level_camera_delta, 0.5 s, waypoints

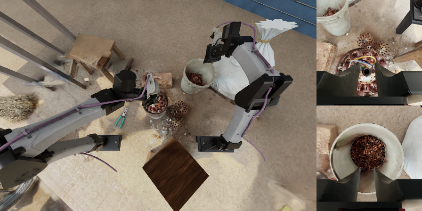R 348 546 463, -7 84 54, 99 0 13, 30. L -5 469 152, 89 44 8, 13 -6 -99, 30. Camera 884, 0 97 24, 100 0 0

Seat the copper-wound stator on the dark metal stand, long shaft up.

R500500500500500500501 L495517507499495506530
